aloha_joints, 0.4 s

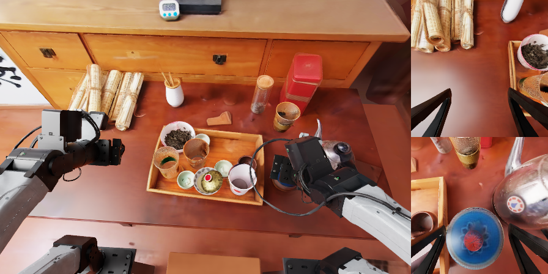R joints 27 66 38 -32 21 32, 268 -238 102, 58 -10 -81, -17 -98 0, 96. L joints -2 58 45 -40 0 0, 279 302 156, 60 -2 -80, -3 -100 0, 88. Camera -17 -1 709, 53 4 -85, 5 -100 -1
[-0.031, 1.019, 0.791, -0.701, 0.002, -0.002, 0.89, 0.476, 1.144, 0.658, -0.560, 0.362, 0.555, 0.98]

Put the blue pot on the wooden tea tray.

[-0.031, 1.019, 0.791, -0.701, 0.002, -0.002, 0.90, 0.479, 1.174, 0.619, -0.498, 0.360, 0.552, 0.99]
